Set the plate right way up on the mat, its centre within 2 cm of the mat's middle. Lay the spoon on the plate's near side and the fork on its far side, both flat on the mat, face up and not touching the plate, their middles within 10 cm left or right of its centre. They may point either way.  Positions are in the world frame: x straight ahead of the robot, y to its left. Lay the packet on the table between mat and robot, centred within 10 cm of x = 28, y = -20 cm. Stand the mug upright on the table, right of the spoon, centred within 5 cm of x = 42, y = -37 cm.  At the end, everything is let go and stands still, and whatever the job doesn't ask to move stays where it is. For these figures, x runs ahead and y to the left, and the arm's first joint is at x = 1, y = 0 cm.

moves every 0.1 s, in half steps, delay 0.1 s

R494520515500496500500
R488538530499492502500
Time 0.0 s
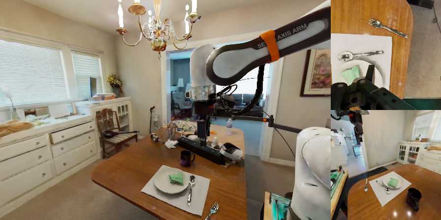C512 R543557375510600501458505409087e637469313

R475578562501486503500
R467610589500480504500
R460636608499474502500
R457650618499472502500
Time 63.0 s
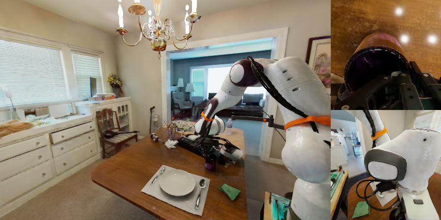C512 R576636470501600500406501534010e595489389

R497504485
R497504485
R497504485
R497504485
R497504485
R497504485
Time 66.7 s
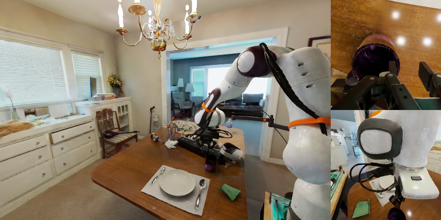C512 R569617463499600499405499532039e596478375

R429368372501502498530
R436370373502502497521
R455392395502504497534
R471414420503504495527
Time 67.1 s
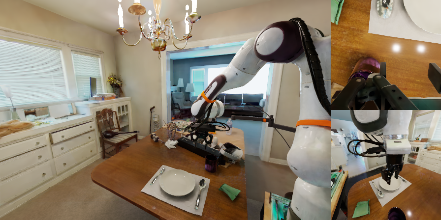C512 R556600446498600498405499532069e599469359

R492446452503504495518
R505472478504504493508
R513488493504502493500
R512494500504502493500
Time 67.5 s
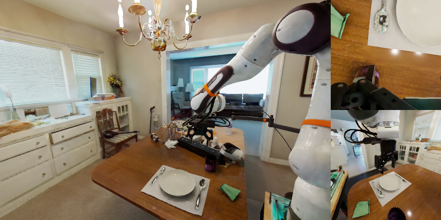C512 R554594439498600498405499532087e601466350

R510492503503502495500
R509490505505502496500
R507490504505502496500
R505490503
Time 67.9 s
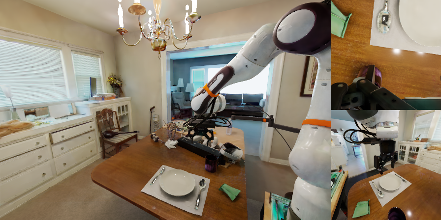C512 R555594440500600499405500533087e601466350

R503494502
hold
hold
hold
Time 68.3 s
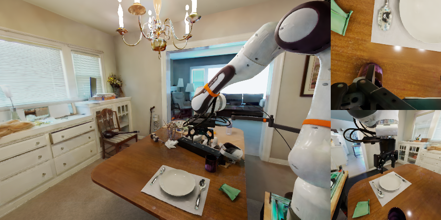C512 R555593440500600500406500533087e602465349

hold
hold
hold
hold
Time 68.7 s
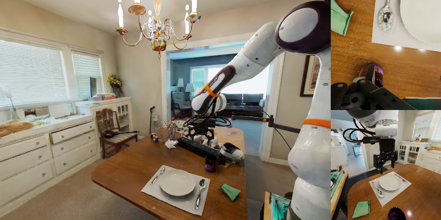C512 R556593440500600500406500533087e602465349

hold
hold
hold
hold
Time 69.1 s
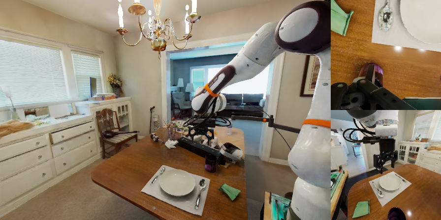C512 R556593440500600500406500533087e602465349

hold
hold
hold
hold
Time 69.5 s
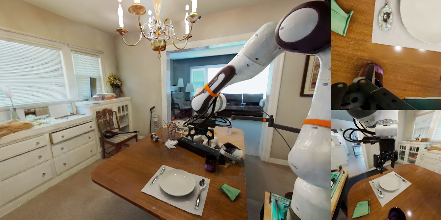C512 R556593440500600500406500533087e602465349

hold
hold
hold
hold
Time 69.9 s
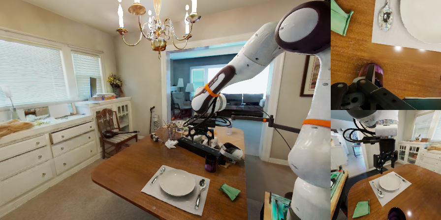C512 R556593440500600500406500533087e602465349

done
